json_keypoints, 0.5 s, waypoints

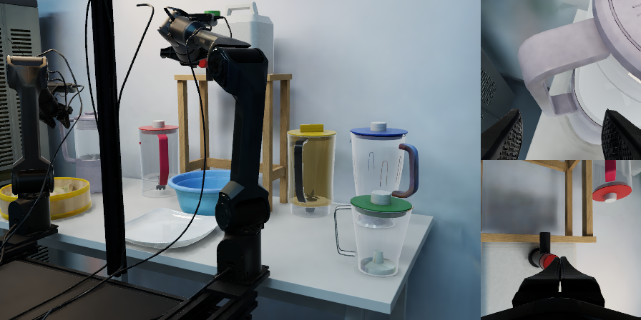R 307 9 436, 87 35 -34, -37 93 0, 0. L 345 571 242, 65 20 -74, 28 -96 -2, 46. Camera -817 -725 421, 87 46 -18, 47 -88 -1
{"right": {"points": [202.2, -32.8, 477.4, 310.5, 0.2, 436.4, 303.0, 18.7, 436.4]}, "left": {"points": [267.3, 547.0, 330.0, 354.1, 539.0, 241.1, 335.8, 602.8, 242.3]}}

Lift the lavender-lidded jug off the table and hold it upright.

{"right": {"points": [202.2, -32.8, 477.5, 310.5, 0.2, 436.5, 303.0, 18.7, 436.5]}, "left": {"points": [270.5, 560.5, 324.3, 362.0, 556.7, 240.0, 338.3, 618.4, 237.4]}}
